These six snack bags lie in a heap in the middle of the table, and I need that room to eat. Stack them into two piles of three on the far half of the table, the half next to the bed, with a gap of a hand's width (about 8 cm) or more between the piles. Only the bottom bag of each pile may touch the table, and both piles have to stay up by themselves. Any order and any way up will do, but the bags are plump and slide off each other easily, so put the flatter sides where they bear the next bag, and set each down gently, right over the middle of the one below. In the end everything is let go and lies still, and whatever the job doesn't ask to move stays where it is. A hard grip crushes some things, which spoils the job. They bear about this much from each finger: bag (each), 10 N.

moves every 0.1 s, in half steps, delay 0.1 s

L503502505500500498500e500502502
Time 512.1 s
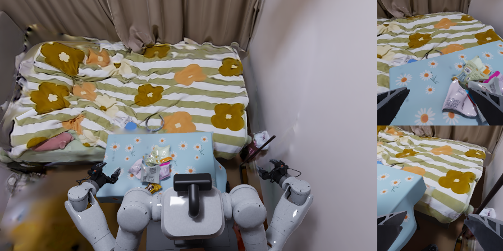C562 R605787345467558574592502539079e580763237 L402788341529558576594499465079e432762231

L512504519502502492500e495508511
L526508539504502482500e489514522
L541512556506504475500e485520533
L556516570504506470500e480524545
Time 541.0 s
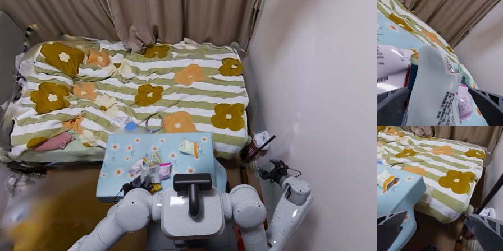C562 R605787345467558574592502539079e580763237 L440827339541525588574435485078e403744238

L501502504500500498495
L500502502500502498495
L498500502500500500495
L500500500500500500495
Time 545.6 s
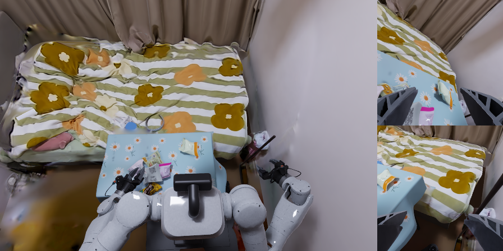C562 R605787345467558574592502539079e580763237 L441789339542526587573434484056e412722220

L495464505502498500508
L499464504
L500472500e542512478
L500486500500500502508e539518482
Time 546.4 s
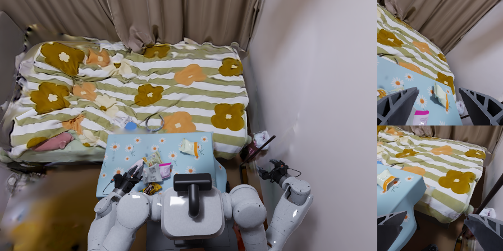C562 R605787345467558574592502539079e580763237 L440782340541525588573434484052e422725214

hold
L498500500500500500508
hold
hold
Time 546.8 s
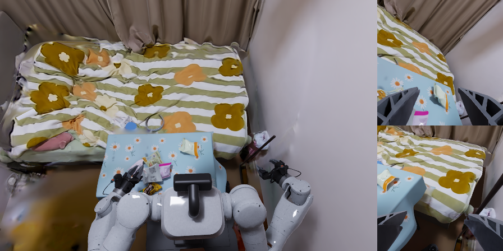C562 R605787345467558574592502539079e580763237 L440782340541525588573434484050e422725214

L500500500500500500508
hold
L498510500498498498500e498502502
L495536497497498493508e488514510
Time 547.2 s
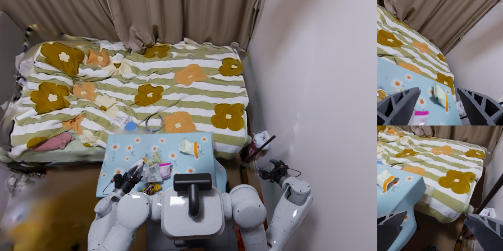C562 R605787345467558574592502539079e580763237 L440782340541525588573434484048e421727215

L491574494494496489500e475528521
L488606489491496486500e464538533
L490626479487498485508e458540540
L490632471484500488500e458538544
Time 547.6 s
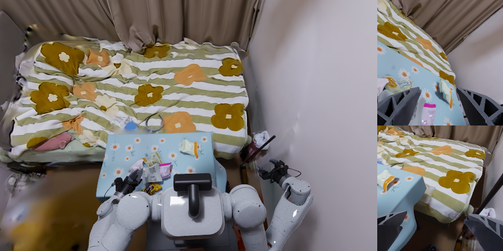C562 R605787345467558574592502539079e580763237 L438801337541526587567427490046e416732220

L491624467485500495500e462532543
L490600471488502499508e471524537
L494564478490502500500e483516523
L498526491e492506510
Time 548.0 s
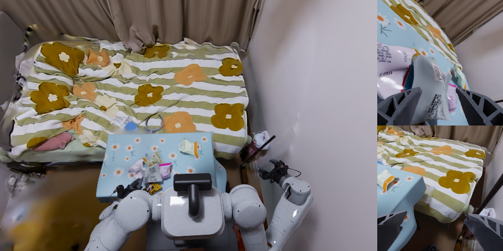C562 R605787345467558574592502539079e580763237 L436821332542532585566425496044e411737226

L500506498500500500508
hold
hold
L502500500500500500508
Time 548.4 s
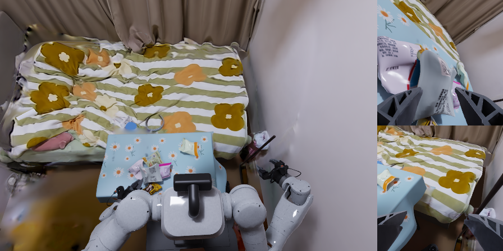C562 R605787345467558574592502539079e580763237 L435821332542532585566425496043e410737227

hold
hold
L500500500500500500508
hold
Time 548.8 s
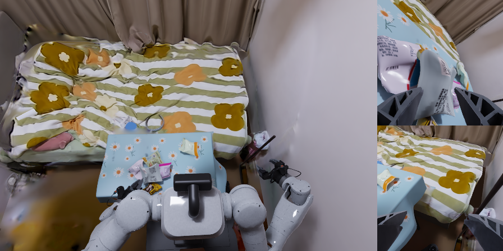C562 R605787345467558574592502539079e580763237 L436822331542532585566425496041e410737227

L500500500500500500533
L500500500500500500534
L500500500500500500521
hold
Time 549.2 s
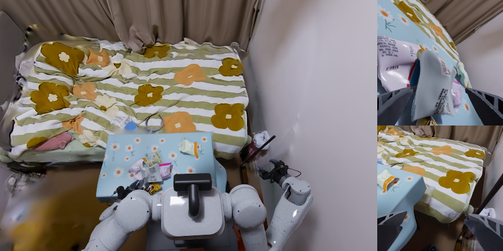C562 R605787345467558574592502539079e580763237 L436822331542532585566425496073e410737227

hold
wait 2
L504504509
L509508516498502498500
L510508519
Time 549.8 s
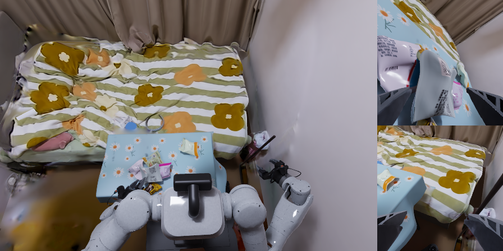C562 R605787345467558574592502539079e580763237 L437822333543532584565424496073e410739228

L506508518501500496500
L507508516
L507508514499500496500
L506506510
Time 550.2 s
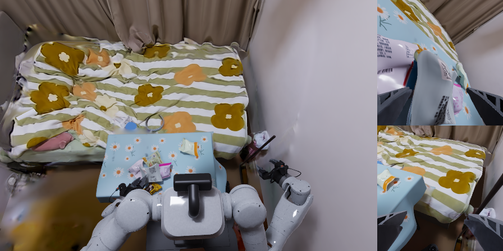C562 R605787345467558574592502539079e580763237 L438824336544531584564423495073e410742230

L504506509
L504506509
L504504509
L505504507
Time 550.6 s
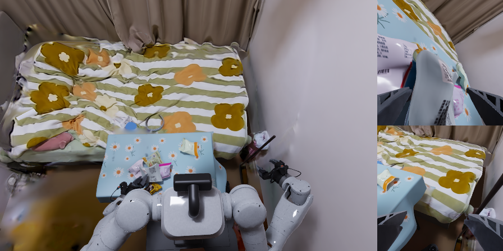C562 R605787345467558574592502539079e580763237 L439824338544531584563423496073e410743231

L505504507
L505504507
L503504507
L503506505
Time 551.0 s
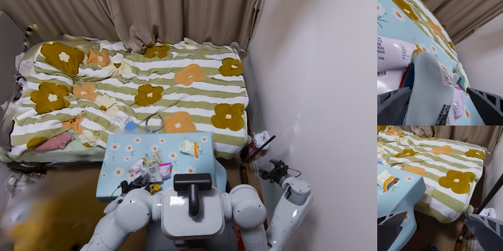C562 R605787345467558574592502539079e580763237 L440825340544531584563423495073e410745232

L505506505
L505504507
L505504507
L505504507
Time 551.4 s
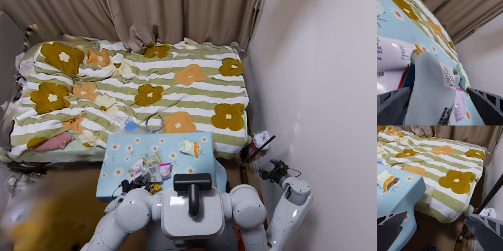C562 R605787345467558574592502539079e580763237 L440825341544531584563423495073e410746233

L505504505
L503504505
L502504502500500500495
L502502500500500500495
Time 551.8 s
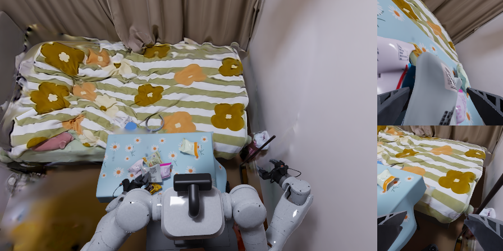C562 R605787345467558574592502539079e580763237 L441826343544531584563423495071e410747233

L500502498500500500493
L500502498500500500493
L500502498500500500493
L500500500500500500493
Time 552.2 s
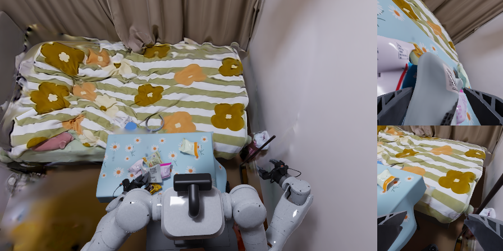C562 R605787345467558574592502539079e580763237 L441826342544531584563423495063e410747233

L500500500500500500493
L500500500500500500493
L500500500500500500495
L500500500500500500495
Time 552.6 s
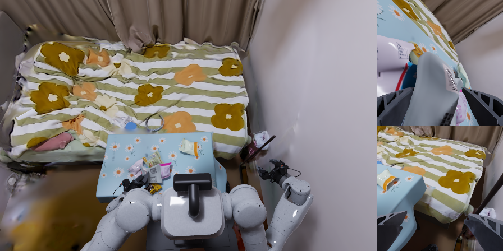C562 R605787345467558574592502539079e580763237 L441826342544531584563423495061e410747233

L500500500500500500507
hold
hold
hold
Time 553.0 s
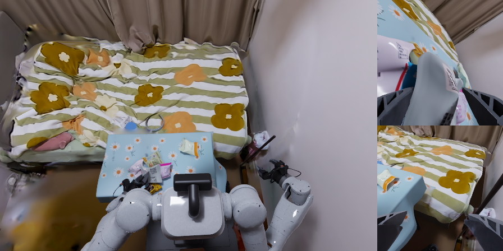C562 R605787345467558574592502539079e580763237 L441826342544531584563423495062e410746233

L500488500
L500476500
L500476500
L500474500
L500472500
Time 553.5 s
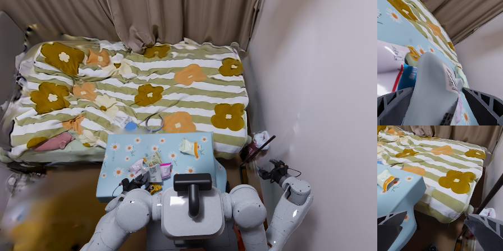C562 R605787345467558574592502539079e580763237 L441822342544531584564423496062e410744232

L502472500
L502484500
L500494500
hold
